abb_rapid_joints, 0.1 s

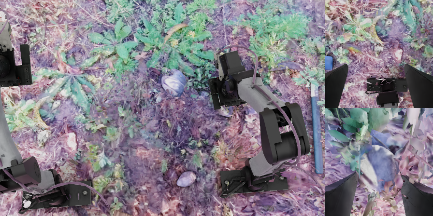R joints 11 90 48 -34 -2 3, 261 -251 191, 23 7 -97, 14 -99 -4, 64. L joints 12 85 107 -86 4 10, 271 360 488, 44 2 -90, 2 -100 -1, 87. Camera -184 -3 1472, 33 -3 -94, -8 -100 0
T_ROB_R: MoveAbsJ [11.2,90.3,48.2,-34.1,-1.6,3.5], vmax, fine, tool0;
T_ROB_R: g_MoveTo 63.7;
T_ROB_L: MoveAbsJ [12.1,84.9,107.2,-86.4,4.3,10.2], vmax, fine, tool0;
T_ROB_L: g_MoveTo 87.0;

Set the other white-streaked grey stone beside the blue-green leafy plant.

T_ROB_R: MoveAbsJ [11.2,89.9,48.0,-33.1,-2.9,3.4], vmax, fine, tool0;
T_ROB_R: g_MoveTo 29.0;
